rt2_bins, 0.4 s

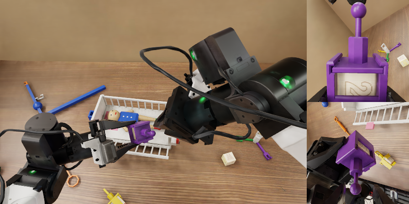R 242 1 313, 18 62 -76, -17 -74 -65, 26. L 260 72 247, 35 -93 -6, -74 -24 -63, 42. Camera 7 -5 703, 60 6 -80, 5 -100 -4

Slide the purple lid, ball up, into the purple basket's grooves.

0 127 128 128 128 129 128 183 128 128 128 128 128 128 170
